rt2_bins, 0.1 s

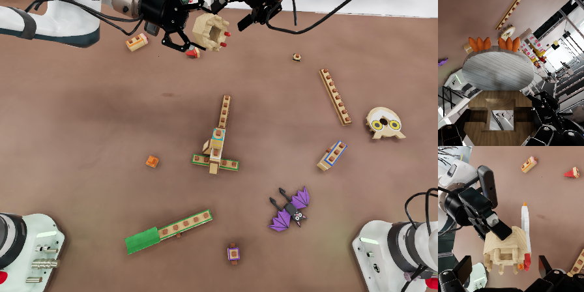R 480 -22 385, -3 71 -71, 27 -68 -69, 90. L 481 18 346, -27 -94 -22, 70 -35 62, 77. Camera 5 1 790, 37 -2 -93, 2 -100 3

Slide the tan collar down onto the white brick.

0 128 132 124 128 128 128 0 128 128 128 128 128 128 150
